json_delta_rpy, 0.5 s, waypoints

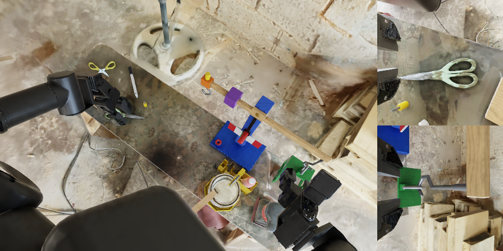R 447 -190 223, 70 -3 -71, -4 -100 0, 36. L 318 450 79, 7 -29 -95, 94 33 -3, 27. Camera 148 18 995, 29 21 -93, 58 -81 0

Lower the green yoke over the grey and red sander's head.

{"right": {"position": {"x": 34.6, "y": -0.7, "z": -35.0}, "rotation": {"roll": 0.0, "pitch": 0.0, "yaw": 0.1}, "grip": 0.43}, "left": {"position": {"x": -20.6, "y": 108.8, "z": -17.1}, "rotation": {"roll": 11.8, "pitch": 2.7, "yaw": 7.2}}}
